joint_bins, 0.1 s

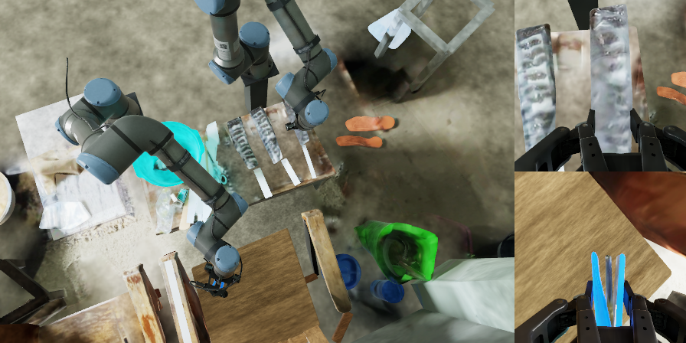R joints -65 -139 -73 -55 74 67, 777 -168 -19, 15 -24 -96, -69 -72 7, 37. L joints -67 -90 -129 -65 97 -154, 355 344 72, -26 2 -97, 8 100 0, 42. Camera 785 -20 1427, -23 10 -97, 39 92 0

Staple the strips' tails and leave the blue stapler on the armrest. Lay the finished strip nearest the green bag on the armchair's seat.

128 135 131 119 128 128 105 118 122 143 120 130 139 4
